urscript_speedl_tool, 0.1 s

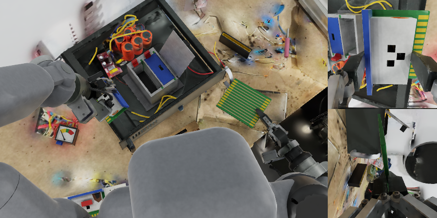R 277 1148 334, -55 13 83, -24 -97 -1, 5. L -156 1082 353, 28 94 20, -76 34 -55, 55. Camera 1293, 0 96 28, 100 0 0

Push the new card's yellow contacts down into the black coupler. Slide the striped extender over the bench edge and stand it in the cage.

speedl(in_tool([-0.012, 0.199, 0.115, 0.12, 0.50, -0.31]), a=5) # right
rq_move(255) # right
speedl(in_tool([0.000, 0.000, 0.000, 0.00, 0.00, 0.00]), a=5) # left
rq_move(214) # left
